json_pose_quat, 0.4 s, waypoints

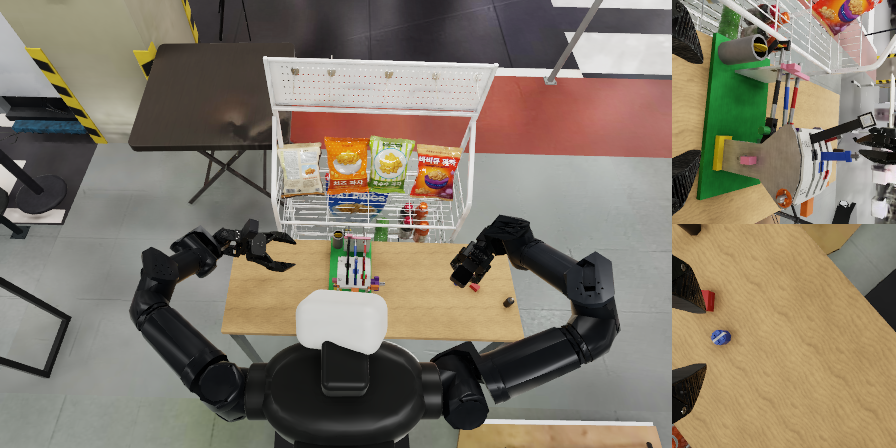R 400 -401 148, 5 -1 -100, 66 75 2, 46. L 475 141 138, 5 -88 -47, -100 -5 0, 80. Camera -112 20 1347, 50 -1 -86, 0 -100 1
{"right": {"position": [0.400, -0.401, 0.148], "rotation": [0.024, 0.352, 0.936, 0.003], "gripper": 0.046}, "left": {"position": [0.475, 0.141, 0.138], "rotation": [0.355, 0.621, -0.590, 0.374], "gripper": 0.080}}

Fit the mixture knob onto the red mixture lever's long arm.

{"right": {"position": [0.415, -0.487, 0.058], "rotation": [0.001, 0.410, 0.912, 0.001]}}
